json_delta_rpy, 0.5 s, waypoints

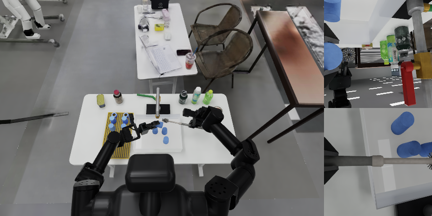R 500 -252 118, 4 30 -95, 99 -13 0, 15. L 492 -13 154, 42 -90 -14, -3 -17 98, 37. Camera -7 -29 1252, 49 -1 -87, -1 -100 1

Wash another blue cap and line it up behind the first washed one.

{"right": {"position": {"x": -8.8, "y": 19.6, "z": -6.3}, "rotation": {"roll": 2.8, "pitch": -0.5, "yaw": -0.1}, "grip": 0.00}, "left": {"position": {"x": 0.4, "y": 0.6, "z": 0.5}, "rotation": {"roll": -0.1, "pitch": 0.0, "yaw": -0.1}, "grip": 0.21}}
